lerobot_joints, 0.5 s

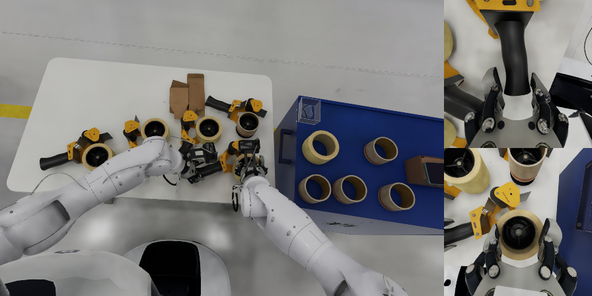R joints -75 -15 47 -111 -17 34 13, 399 -376 96, 67 -5 -74, 0 -100 7, 80. L joints 33 -103 -22 -45 52 -25 -48, 375 -201 39, -1 -52 -85, -97 -21 14, 54. Camera 154 -205 934, 34 -8 -94, -3 -100 8
{"right_j1.pos": -74.7, "right_j2.pos": -15.2, "right_j3.pos": 47.0, "right_j4.pos": -111.3, "right_j5.pos": -16.5, "right_j6.pos": 33.6, "right_j7.pos": 12.6, "right_grip.pos": 69, "left_j1.pos": 32.8, "left_j2.pos": -102.7, "left_j3.pos": -22.0, "left_j4.pos": -44.7, "left_j5.pos": 52.0, "left_j6.pos": -24.6, "left_j7.pos": -48.4, "left_grip.pos": 47}

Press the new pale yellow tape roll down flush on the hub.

{"right_j1.pos": -74.5, "right_j2.pos": -18.0, "right_j3.pos": 45.8, "right_j4.pos": -108.1, "right_j5.pos": -18.2, "right_j6.pos": 32.4, "right_j7.pos": 11.9, "right_grip.pos": 69, "left_j1.pos": 32.8, "left_j2.pos": -102.7, "left_j3.pos": -22.0, "left_j4.pos": -44.7, "left_j5.pos": 52.0, "left_j6.pos": -24.6, "left_j7.pos": -48.4, "left_grip.pos": 11}
